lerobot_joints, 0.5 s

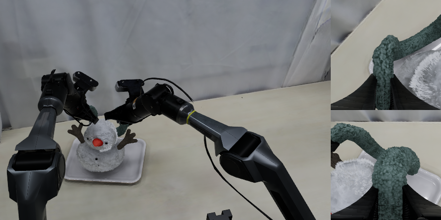R joints 38 137 -132 -2 48 27, 504 84 199, 55 39 -74, 29 -92 -27, 21. L joints -9 129 -122 -5 61 40, 557 211 190, 46 -13 -88, -67 -70 -25, 11. Camera -255 104 896, 73 -15 -66, -20 -98 0
{"right_j1.pos": 38.0, "right_j2.pos": 136.9, "right_j3.pos": -132.0, "right_j4.pos": -1.9, "right_j5.pos": 47.7, "right_j6.pos": 27.0, "right_grip.pos": 21, "left_j1.pos": -9.3, "left_j2.pos": 128.6, "left_j3.pos": -122.0, "left_j4.pos": -5.4, "left_j5.pos": 60.7, "left_j6.pos": 40.4, "left_grip.pos": 11}

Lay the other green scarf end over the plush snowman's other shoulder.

{"right_j1.pos": 45.2, "right_j2.pos": 130.2, "right_j3.pos": -118.8, "right_j4.pos": -7.3, "right_j5.pos": 47.6, "right_j6.pos": 38.5, "right_grip.pos": 0, "left_j1.pos": -7.0, "left_j2.pos": 119.2, "left_j3.pos": -107.6, "left_j4.pos": -6.8, "left_j5.pos": 60.4, "left_j6.pos": 40.3, "left_grip.pos": 0}
